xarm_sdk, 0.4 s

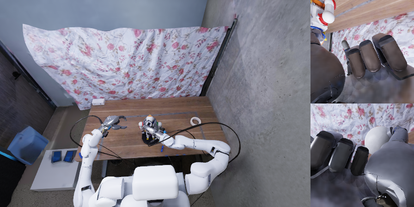R 525 13 328, 100 -3 6, -3 -100 0, 67, tips -53 -118 238, -56 -200 244, -20 -140 138, -1 -142 133, 16 -149 128. L 471 214 353, 14 -50 -86, 99 11 10, 46, tips -89 135 214, -89 194 219, -43 152 124, -25 150 119, -8 162 111. Camera -118 13 1284, 65 -4 -76, -6 -100 1
right.set_servo_cartesian([524.6, 13.4, 327.8, 0.8, -86.3, 177.2])
right.set_gripper_position(606)
right.move_thumb(-52.9, -117.7, 238.4)
right.move_index(-55.8, -199.8, 243.6)
right.move_middle(-19.6, -140.0, 138.0)
right.move_ring(-0.9, -141.8, 133.2)
right.move_little(16.1, -149.3, 128.0)
left.set_servo_cartesian([470.7, 213.9, 352.9, 173.0, 30.3, 92.6])
left.set_gripper_position(413)
left.move_thumb(-88.9, 134.7, 213.7)
left.move_index(-88.8, 194.1, 218.8)
left.move_middle(-42.8, 152.4, 124.0)
left.move_ring(-25.0, 150.1, 118.6)
left.move_little(-8.5, 161.7, 111.4)

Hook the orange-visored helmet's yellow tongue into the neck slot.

right.set_servo_cartesian([520.2, 12.4, 312.1, 9.6, -85.9, 168.4])
right.set_gripper_position(228)
right.move_thumb(-53.0, -117.4, 238.4)
right.move_index(-55.9, -199.9, 243.6)
left.set_servo_cartesian([470.7, 213.8, 353.1, 173.0, 30.3, 92.6])
left.set_gripper_position(426)
left.move_thumb(-88.7, 135.4, 213.7)
left.move_index(-88.6, 193.7, 218.8)
left.move_middle(-42.8, 152.4, 124.1)
